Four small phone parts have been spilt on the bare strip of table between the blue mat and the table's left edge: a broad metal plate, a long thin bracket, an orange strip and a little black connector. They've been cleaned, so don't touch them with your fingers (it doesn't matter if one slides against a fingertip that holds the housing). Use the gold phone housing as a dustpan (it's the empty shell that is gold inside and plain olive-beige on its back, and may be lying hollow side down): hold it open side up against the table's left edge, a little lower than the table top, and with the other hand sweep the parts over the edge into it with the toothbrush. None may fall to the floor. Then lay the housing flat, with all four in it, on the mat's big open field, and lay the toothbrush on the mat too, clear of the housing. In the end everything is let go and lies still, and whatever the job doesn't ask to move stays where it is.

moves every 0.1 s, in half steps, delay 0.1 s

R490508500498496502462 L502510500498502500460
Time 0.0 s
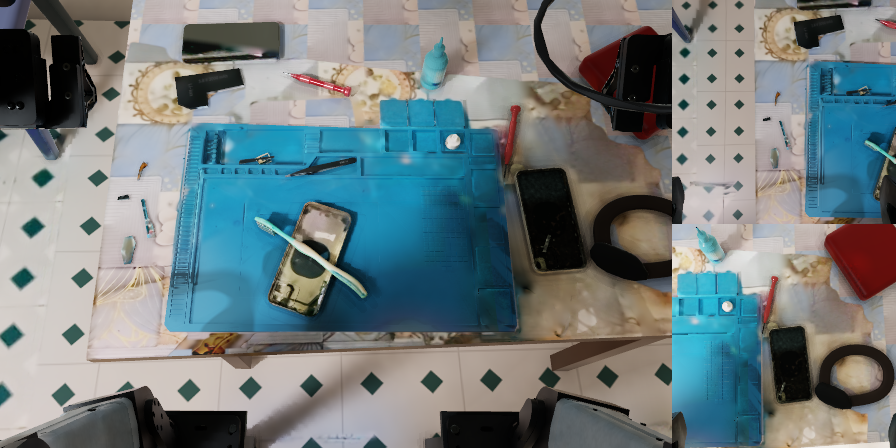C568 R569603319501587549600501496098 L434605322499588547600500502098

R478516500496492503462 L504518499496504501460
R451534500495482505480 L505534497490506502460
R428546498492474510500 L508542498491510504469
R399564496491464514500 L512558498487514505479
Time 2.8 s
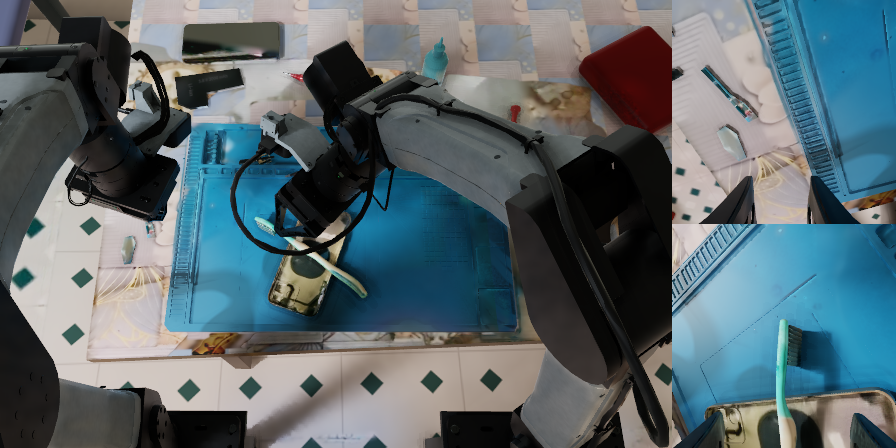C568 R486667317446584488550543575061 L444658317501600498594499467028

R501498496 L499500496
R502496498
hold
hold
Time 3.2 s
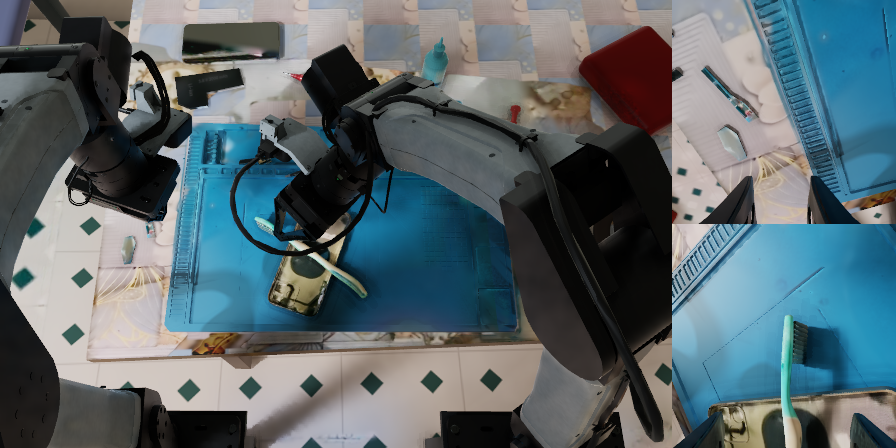C568 R486668316447583486549545575061 L444658317501600498594499466028

R500496502
R499496504
R499496504
R499496504
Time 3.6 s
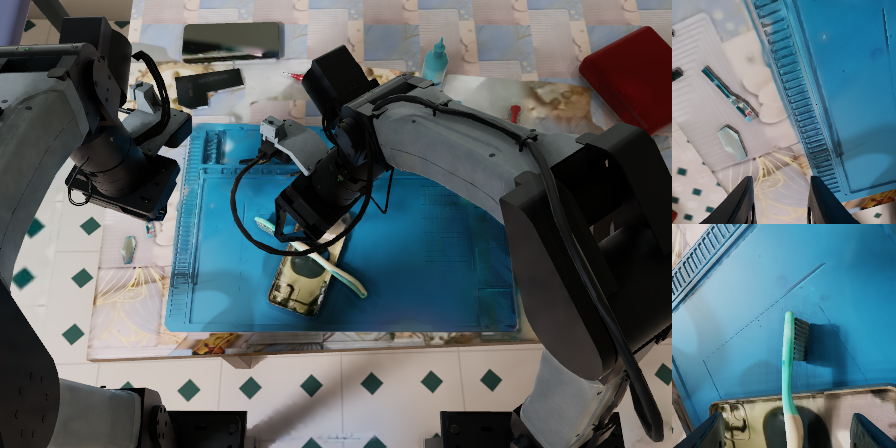C568 R486668316447583485550545574061 L444658317501600498594499466028

R499496504
R499496504
R499496504
R499496504
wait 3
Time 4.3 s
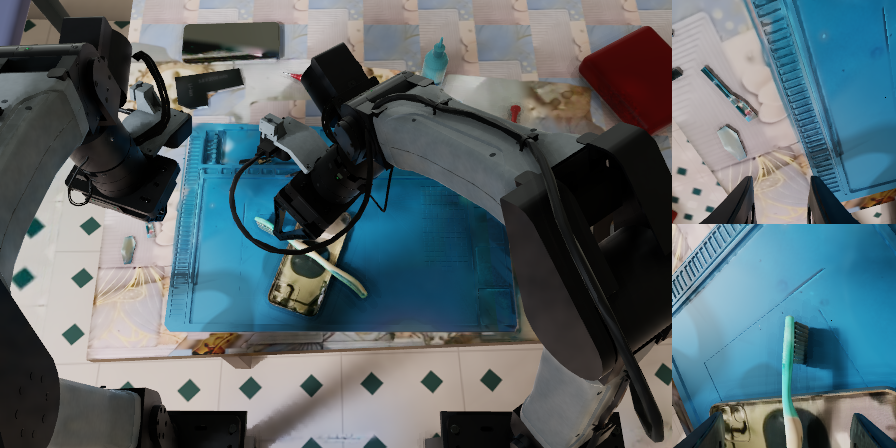C568 R486667316447583486549545575061 L444658316501600498594499466028

hold
R495510497502500500461
R491520496502500500461
R486528493502500500480
R486538491
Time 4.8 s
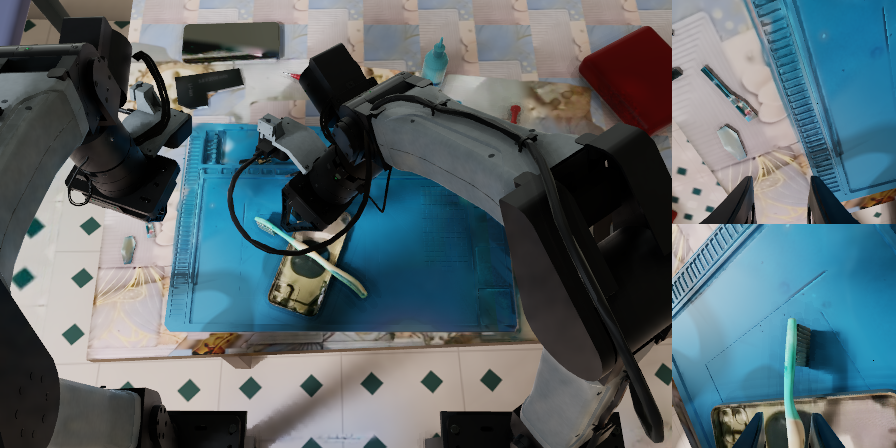C568 R485667316446583486549544575023 L444658316501600498594499466028

R487546488
R488550490
R490548492
R491544496
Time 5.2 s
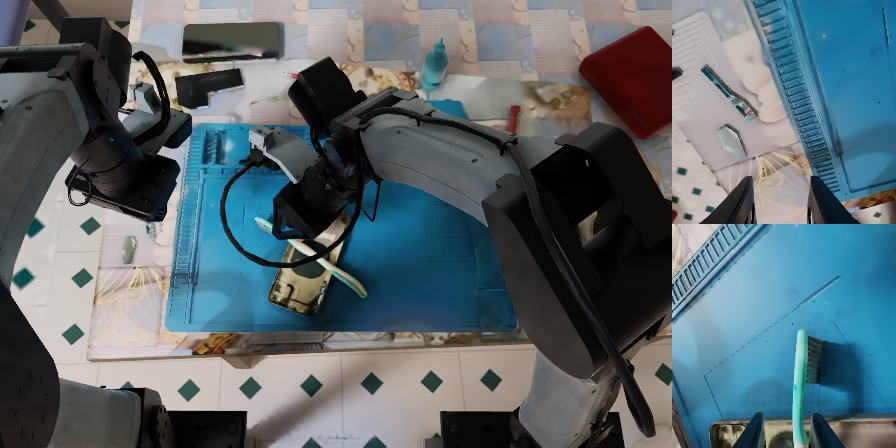C568 R482671314446583485548545575023 L444658316501600498594499466028

R496536499
R500528498
R504524497
R505524495
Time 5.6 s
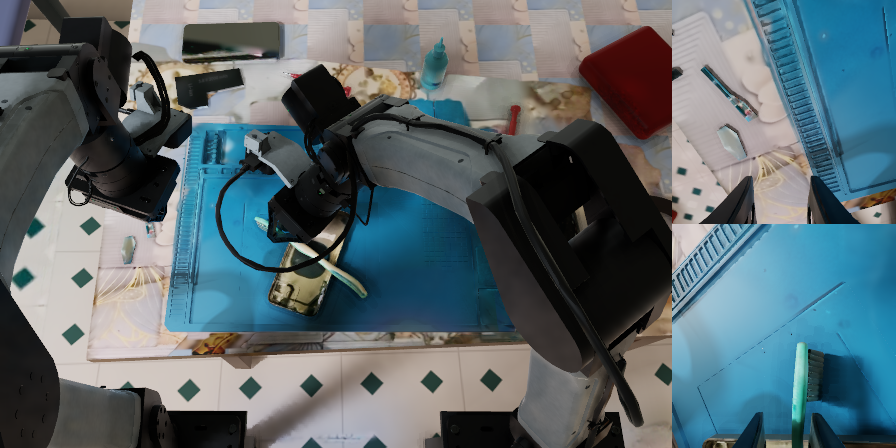C568 R480673315445583486549545575023 L444658316501600498594499466028

R505524495
R507524495
R507520495
R504514497
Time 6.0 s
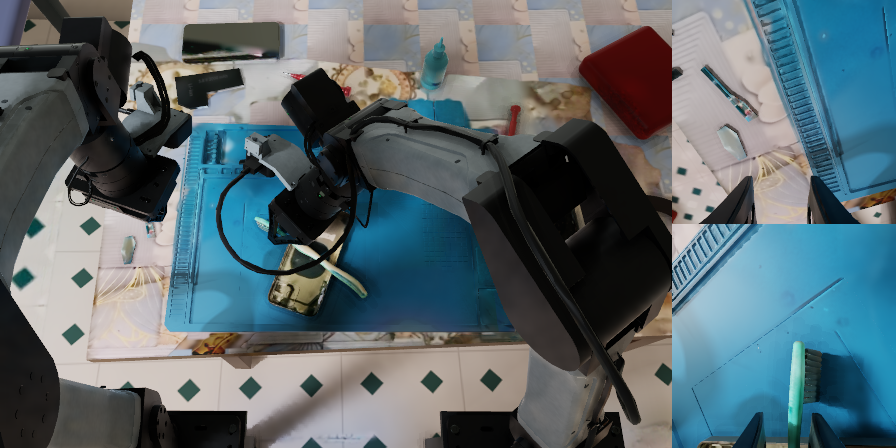C568 R480674314446583486549544575023 L444658316501600498594499466028

R500504500
hold
hold
hold
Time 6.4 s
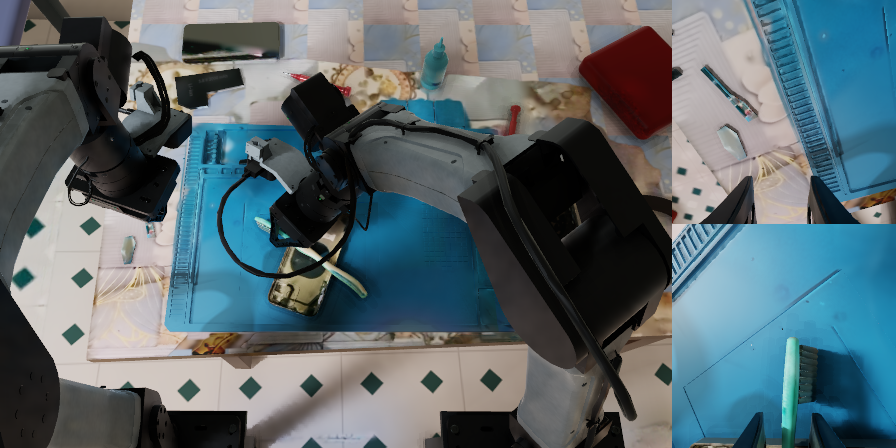C568 R481676314447584486550544575023 L444658316501600498594499466028

R502500500500500500477
R502500500500500500477
R502500500500500500493
R502500500500500500495
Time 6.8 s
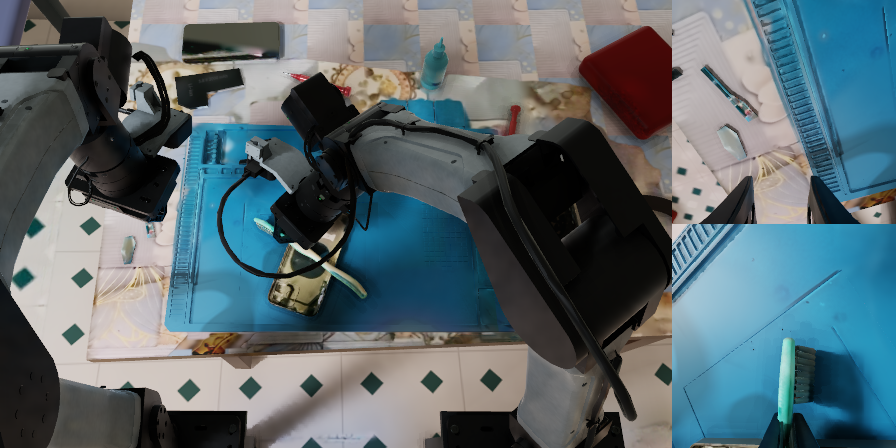C568 R481676314447584486550544575006 L444658316501600498594499466028

R502500500500502500495
R502500500500502500495
R502482500
R502462500
R506436501
R511408502500504500495
R543402512501518504495 L520504498
R577412517502530508495 L540506496
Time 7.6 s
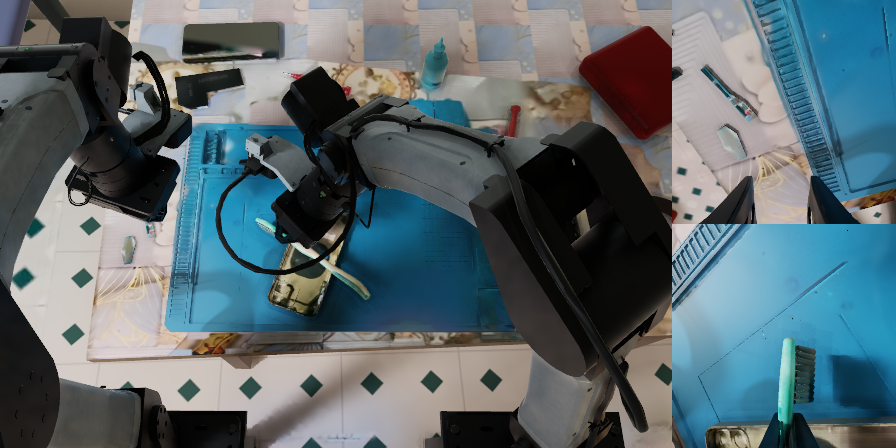C568 R482673313448584485551544574006 L444658316501600498594499466028

R616440518497544507495 L578512492
R633466512493550505495 L604516491
R624478508493546507495 L620516490502492500500
R612478508494544509495 L627518495504488499500
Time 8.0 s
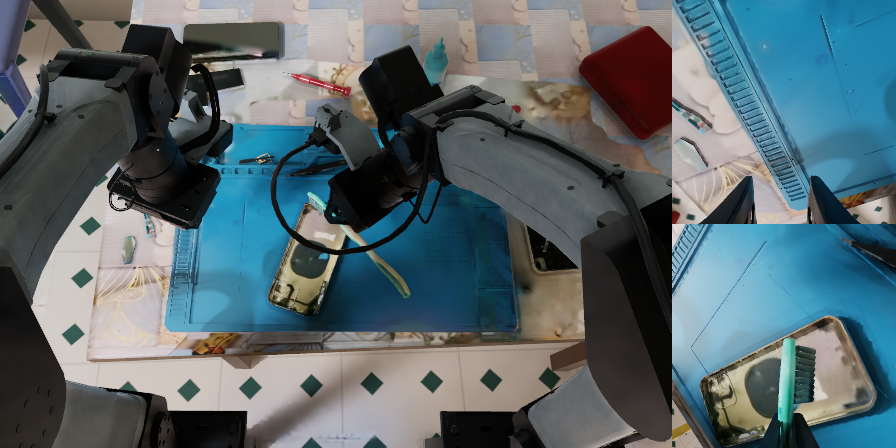C568 R498664317445583497564545563006 L455660315500600496592499462028

R587474509498534511495 L626522495504484499500
R569472507500528510495 L626524497504484499500
R543474502500518510495 L595536505506482499500
R526476499500512510495 L569546517507484496500
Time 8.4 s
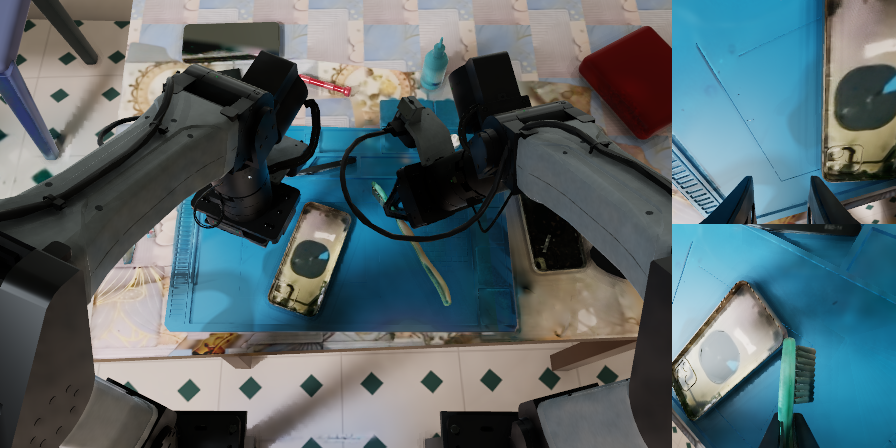C568 R516663319445583508576547545006 L475664311498600494592500460028

R510478498500506508495 L535544522509484496500
R502480498502502508495 L516542517507488496500
R497480496502500508495 L508528511505492497500
R497480496502500508495 L506514509505494497500
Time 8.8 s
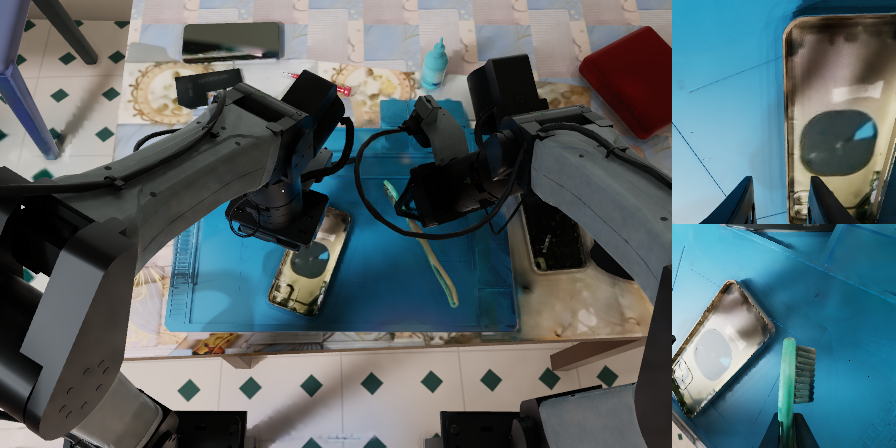C568 R519663319444582510578548541006 L483672312498600496594500465028

R498480498501500506495 L506506509505496497500
R498480498501500506495 L503502505
R498482498 L503502504
R498484500
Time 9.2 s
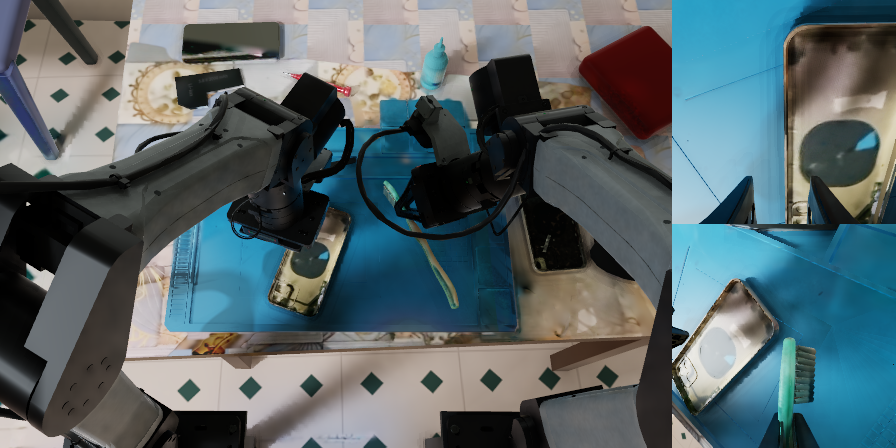C568 R519662318443582509577549540006 L483673312499600497594500466028

R498490502
R499494504
R499496506
R499496506
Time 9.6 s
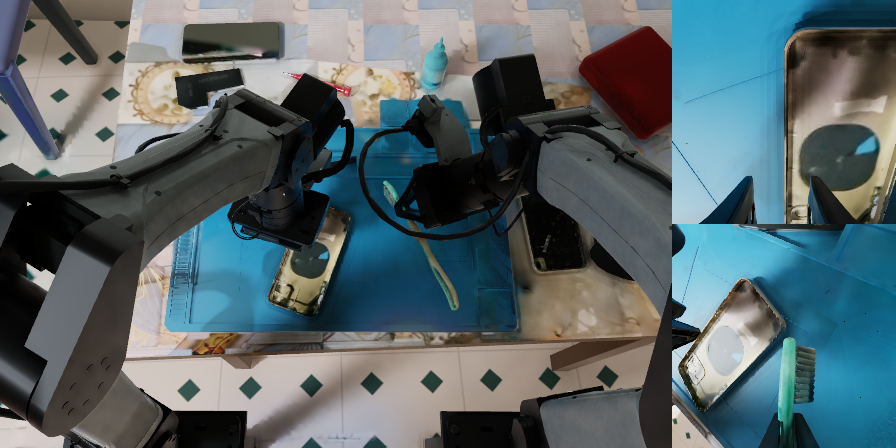C568 R519661318442581509576550540006 L484673313499600498594500467028

R499496506
R499498504
hold
hold
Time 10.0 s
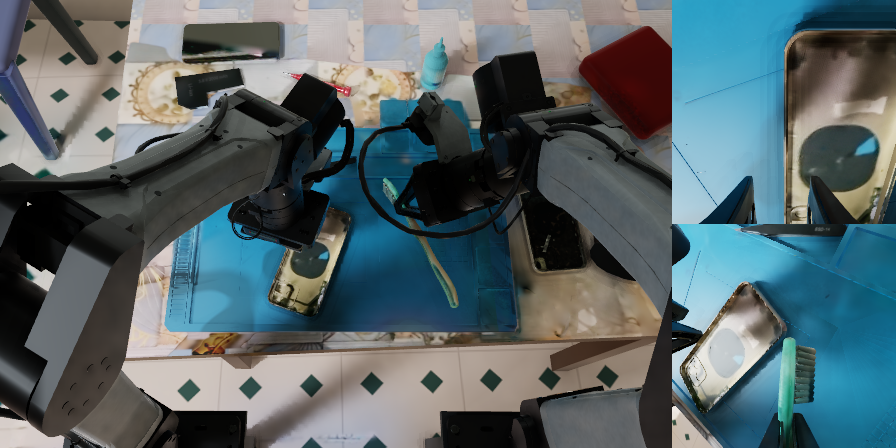C568 R519660318442581510576550540006 L484673313499600498595500467028

hold
L502504500
L504510499500502500500
L506512499
L506516501
L504518501
L502518500
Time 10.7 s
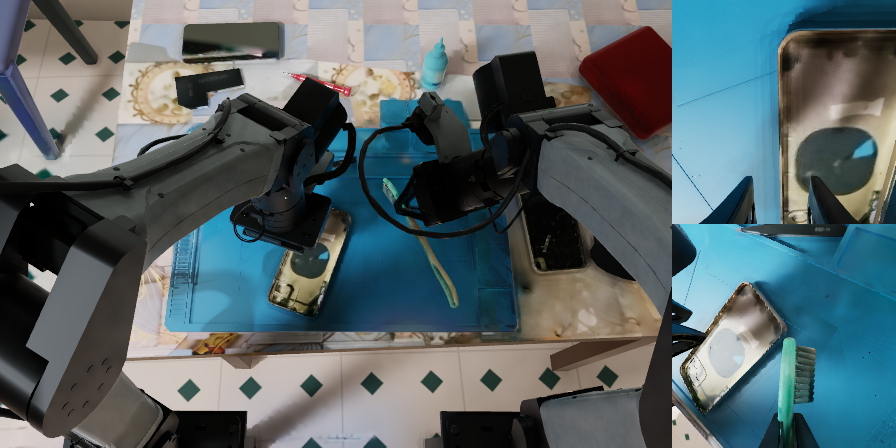C568 R519660318442581510576550541006 L484674313500600498594500467028

L502520500
L502522500
L502526500
L500526500
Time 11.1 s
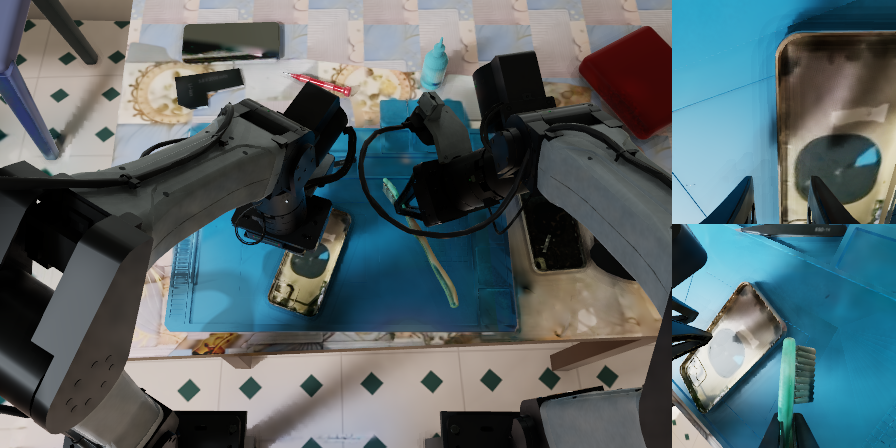C568 R519660318442581510576550541006 L484676313500600499594500467028

L500526500
L502526502
L502526502
L502526502
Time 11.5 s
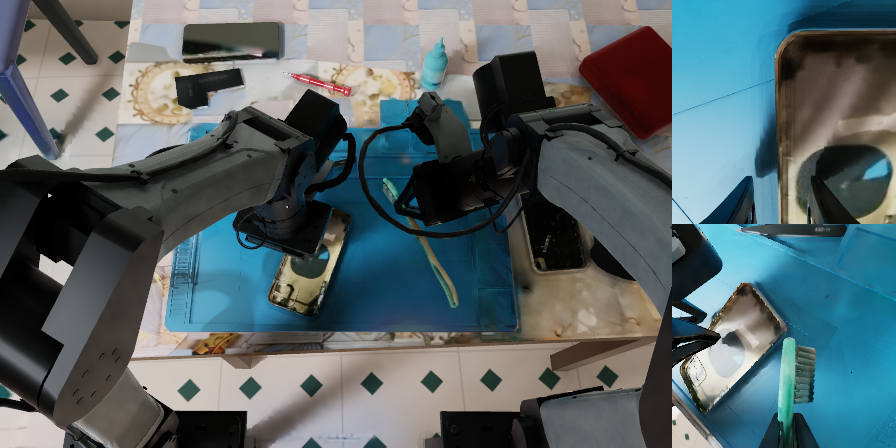C568 R519660318442581510576550541006 L484679312500600498594500467028

L500526502
L500500500
hold
L500498500
L500496500
L500496500
L500494502
L500494502
L500494502502500500472
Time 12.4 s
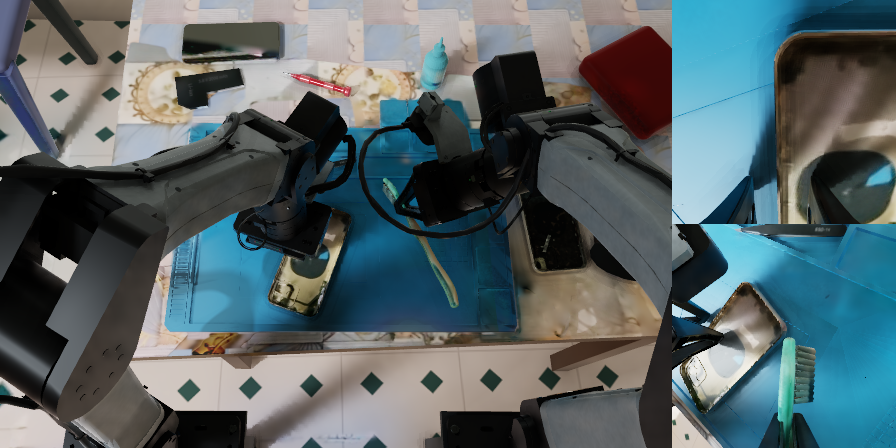C568 R519660318442581510576550541006 L484680312500600498594500467028

L500492502502500500472
L500494502502500500490
L500494502
L500494502
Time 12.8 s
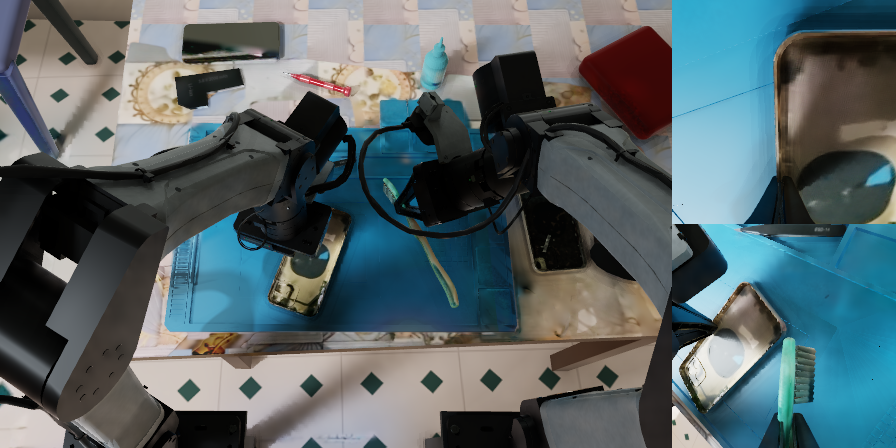C568 R519660318442581510576550541006 L484679312500600498594500467002

L500494502
L500494502
L500496502
hold
hold
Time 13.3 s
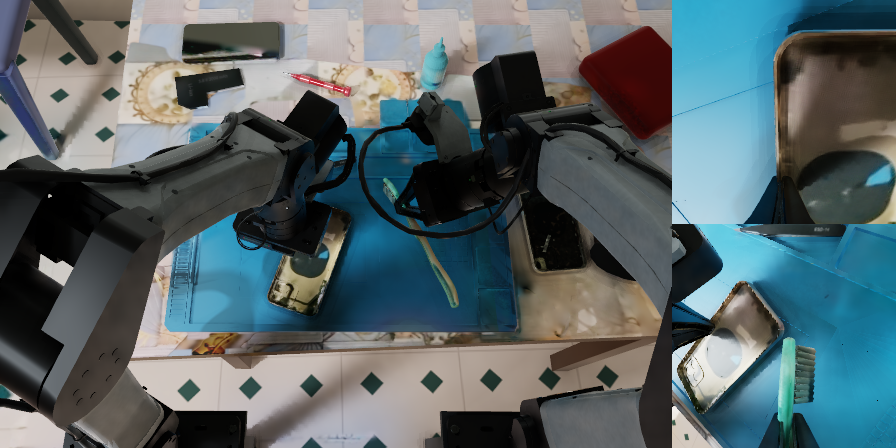C568 R519660318442581510576550541006 L484679312500600499594500467002

hold
L502478502
L502456502
L495426505
L489408506
R487500498500502500495 L438426506498492498499
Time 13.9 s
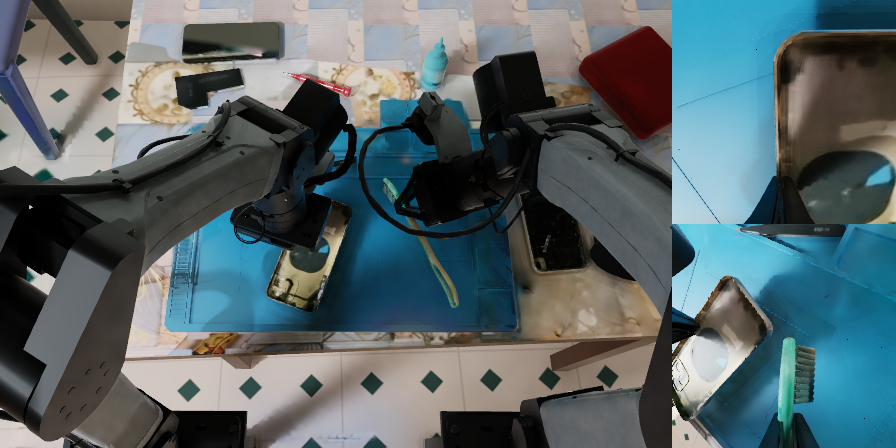C568 R519660318442581510576550541006 L485672313500600500594500467002

R473500497500504500495 L391454506494488501499
R444500493500510502495 L346488506490484502499
R418498488502516502495 L338508504490488500499
R391498483503524504495 L339520500491492498499
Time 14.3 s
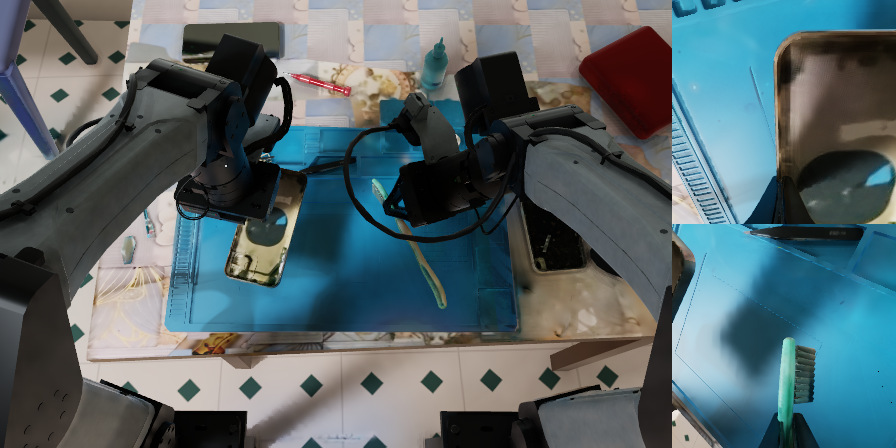C568 R514661317442581510577550541006 L467663317501600502598499479002

R377492486503532504495 L346518504493496495499
R366490494505540505495 L349516510497498495499
R364490501505546505495 L352516515498498492499
R363492507505548505495 L353518521498498492499
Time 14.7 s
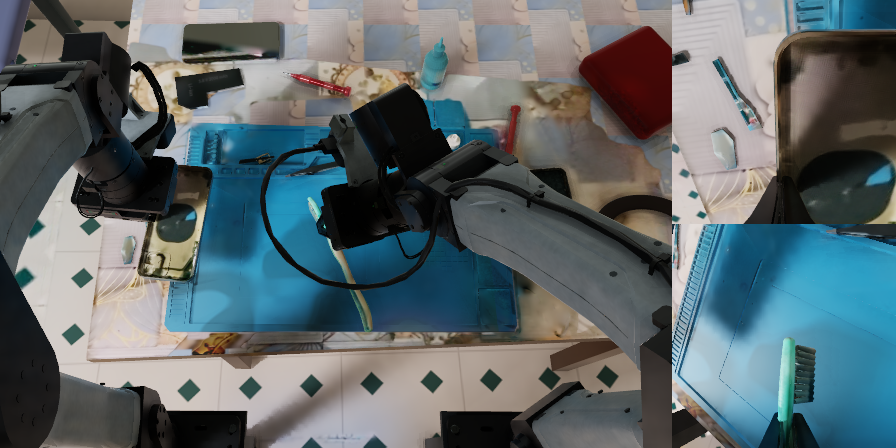C568 R492661311444582513579549537006 L439664317501600499600499492002

R360492514504550507495 L353518530498498492499
R357482519508550509495 L353518530500498492499
R356480515508550511495 L353518528500498492499
R356480513508548511495 L387544519500500492499
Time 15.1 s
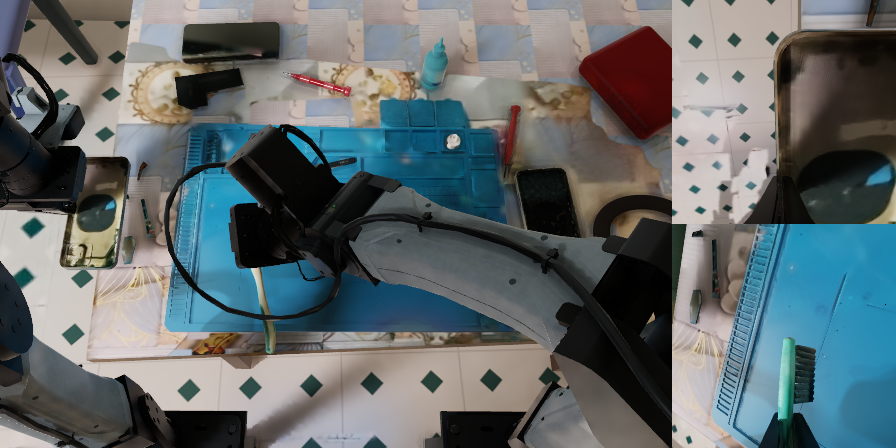C568 R469662308447582521584548525006 L413666321502600499600498502002

R359484510508548509495 L423568513500502492499
R365490507505546507495 L471586506498506490499
R374496503505544505495 L494592509500508492499
R419526502501538496495 L504578509503506493499
